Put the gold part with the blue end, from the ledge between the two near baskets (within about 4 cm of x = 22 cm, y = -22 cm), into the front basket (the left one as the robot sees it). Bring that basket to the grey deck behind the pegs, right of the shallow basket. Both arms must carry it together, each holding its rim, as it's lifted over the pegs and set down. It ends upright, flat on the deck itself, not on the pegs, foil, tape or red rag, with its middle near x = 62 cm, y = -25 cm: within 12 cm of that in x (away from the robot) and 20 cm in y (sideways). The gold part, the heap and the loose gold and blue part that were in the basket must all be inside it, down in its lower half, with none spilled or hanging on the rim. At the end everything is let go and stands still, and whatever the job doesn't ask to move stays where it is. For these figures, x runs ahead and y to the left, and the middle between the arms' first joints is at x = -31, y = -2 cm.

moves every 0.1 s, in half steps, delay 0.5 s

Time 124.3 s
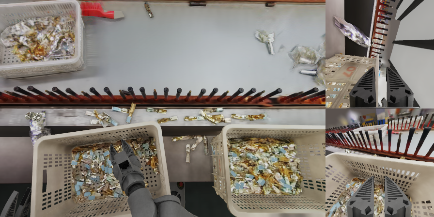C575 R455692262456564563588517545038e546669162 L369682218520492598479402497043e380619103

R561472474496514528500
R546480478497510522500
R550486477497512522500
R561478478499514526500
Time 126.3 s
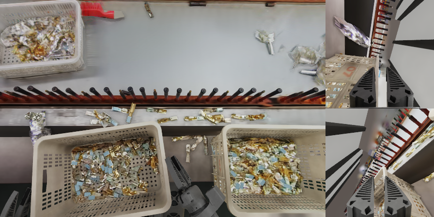C575 R510672246451518585548587510038e538629095 L369682218520492598479402497043e380619103

R505514494500502503500
R504512495500502503500
R504510495500502503500
R504510495501502502500
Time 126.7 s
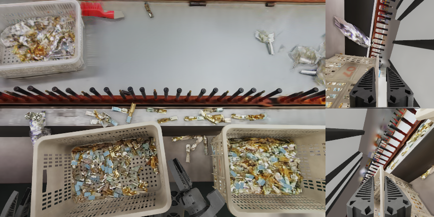C575 R512676244454516587544590507038e535628095 L369682218520492598479402497043e380619103

R502508496501502502500
R502506496
hold
hold
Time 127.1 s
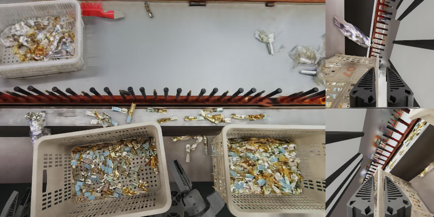C575 R513679243455515588541591506038e534628095 L369682218520492598479402497043e380619103

hold
R494504499499500508500 L504500505
R490506500498500517500 L507502510
R485506504497500525500 L511502514
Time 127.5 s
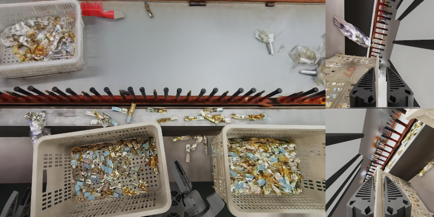C575 R514680242456514589540591506038e533629095 L369682218520492598479402497043e380619103

R481506505496498531500 L513504518
R480508503495498534500 L512504519
R481508505495498534500 L510502520
R482506503495498534500 L511500517500498500493e518512494
R482506503495498534500 L509502516500498500493e518512494
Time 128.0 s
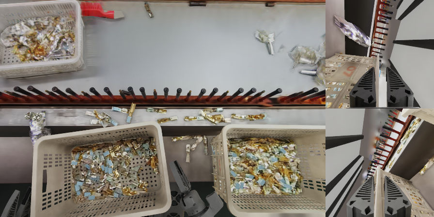C575 R513681242456511589533594505038e533630096 L370682219521493598479402497043e380619103

R485506504495498534492 L510500513500498500492
R486504505495498534492 L512502513500500500495
R490502503498500527495 L506500511
R493500500499500518500 L500500507
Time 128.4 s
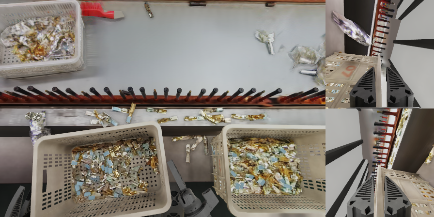C575 R510683243454503589509600501038e533635099 L373683222521493598479402497041e382621103

R497498500500500510470 L498498504500498500470
R498496501501498504470 L498498501500498500470
R497500500498498501486 L498498501503498500485
R497500500498498501486 L498498501503498500485
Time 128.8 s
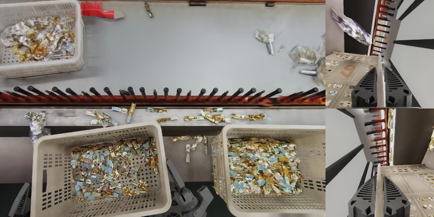C575 R507684243454495589486599498030e533640103 L375684225520493598479402498030e384622102

R497500500500498500486 L498498501500500500485
R497492500 L498490501
R499482498 L498480501
R499462498 L500460500
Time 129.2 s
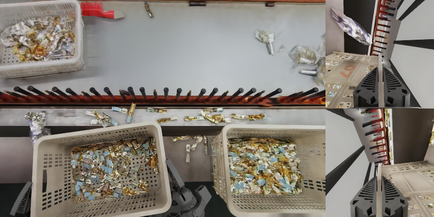C575 R507684244454492589479598498016e533642104 L376684225520493598479402498017e385623102

R499442498 L502444499
R499446498 L502450499
R500460497 L502464499
R499476498 L502480499
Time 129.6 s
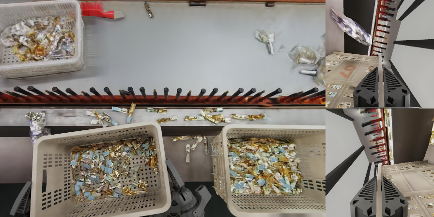C575 R507684244454493589480598497016e534641104 L375684225520494598480402498017e385622102

R499484498 L502488499
R500488500 L502490499
R500488500 L502490499
R500488500 L503490500
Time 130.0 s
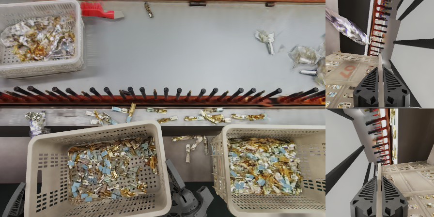C575 R507677244454494588480598497015e533638101 L375676226520494598480402498017e386617099

R500488500 L503492500
R500490500 L501494502
R500492500 L500496500
R500494500
hold
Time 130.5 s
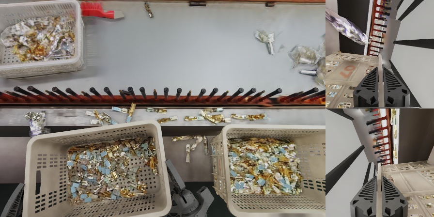C575 R507676243454494588480598497015e533637100 L375675225520494598480402498017e386616098

hold
hold
R503488498 L504490499
R508478494499502498490 L507478500
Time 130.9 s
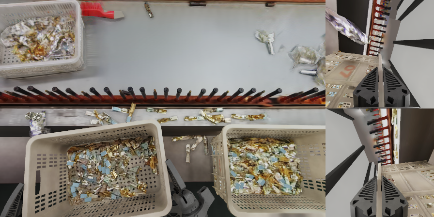C575 R507674244454493588480598497015e534637100 L375674225520494598480402498017e386616098

R518456491 L517454499
R527440489497502500490 L527436499498502501490
R532420493 L533416500
R535412496 L537408502
R535406503 L537404509
R534410509499500498490 L535408513
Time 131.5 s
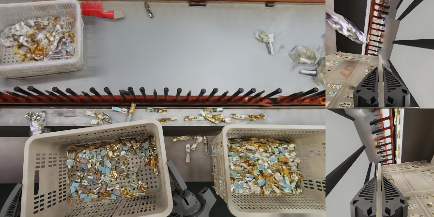C575 R508670243454492589479598498015e534635099 L377670226520493598479402497017e387613097

R533410517 L535408519498500501490
R534410522500500497490 L537410522501500502490
R536412528502502499490 L537412529
R537414532 L537412535501500502490
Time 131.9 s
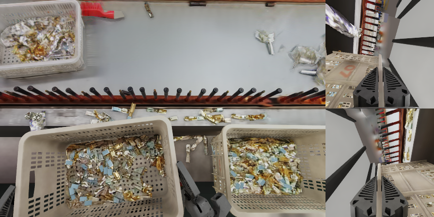C575 R516652243455492589479598498015e538627094 L384652227522492597479402497016e392601092

R536416538502500499490 L537414542
R536420543503500498490 L538418549501500502490
R534422552503502498490 L535422559503500500490
R534424557503502498490e583498540 L534424565503500500490
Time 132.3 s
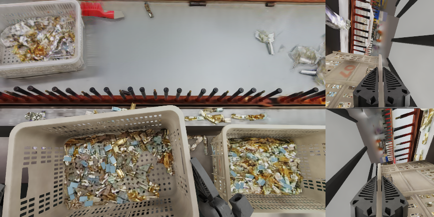C575 R524631246456491589479598499016e546621093 L392631231522491597479402496017e397588089

R534430565503502498490e588500553 L534430575504502502490
R533438573503502498490 L535436582
R527452568 L529450578503502500490
R520464560503504498490 L522464569
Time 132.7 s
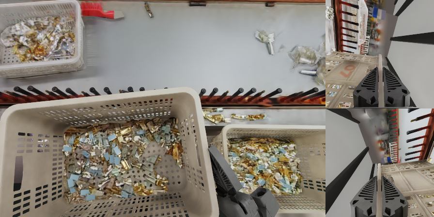C575 R533612254457489590478598501016e559620097 L400613241523489597479402494017e398579090

R519472558 L520470565501504502490
R515480539 L517478545
R513486543 L515484546e442556546
R514486555499502498490 L514486562e431568565
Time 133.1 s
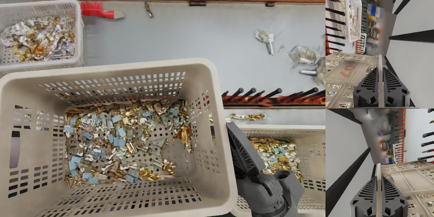C575 R539598267458487590478598504016e574621107 L407599256524487596479403492017e387581094

R514470562503504498490 L516474571504502502490
R513470543504504499490e515530559 L514478547
R510486546 L510488550500504503490e457548566
R508496557 L508494564e455556582
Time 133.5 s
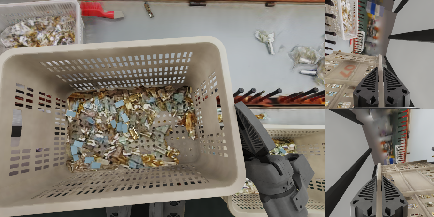C575 R542593277459487590479598505016e582625118 L410594267525487596478403492017e372589102

R507490565499502498490 L510482573
R505490546e509520558 L506482551
R504492548e505520559 L506488551501502504490e478534567
R504494558499502498490 L506492564e479540581
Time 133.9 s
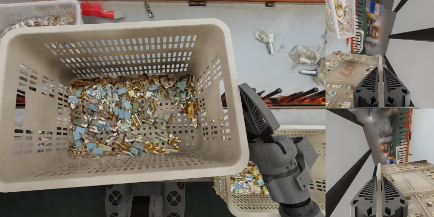C575 R544590287461487591479598505016e584638132 L411591279526487596478403492017e360599116

R504488565 L507480572502502503490
R501490544e501516557 L505478549
R502494546499502498490e493524560 L505484549501502504490e490516560
R504488558 L504488562e490518573
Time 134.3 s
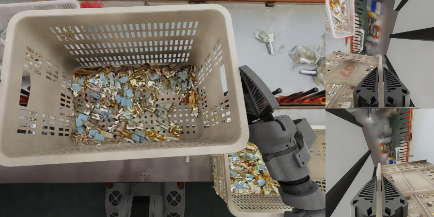C575 R545590297461488591478598504016e588639144 L412591291527488595478403494016e352605132

R504484565500502497490 L506476571502502503490
R503486543e495510556 L504476548
R501490544e486520561 L504480548e498508554
R504488558500502500490 L504486562501500502490e501516570
